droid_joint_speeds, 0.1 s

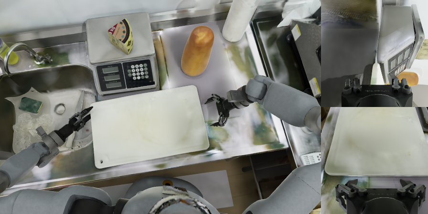R joints -135 -59 59 88 61 13 -44, 437 -125 271, -16 51 -85, 95 30 0, 102. L joints 100 -7 1 -82 -142 18 58, 392 406 252, 80 -57 -19, 16 -11 98, 62. Camera 87 41 1405, 30 4 -95, 13 -99 0

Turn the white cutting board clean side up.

[-0.24, 0.13, 0.15, -0.28, 0.57, -0.20, -0.33, 0.00, 0.00, 0.00, 0.00, 0.00, 0.00, 0.00, 0.00, 0.38]
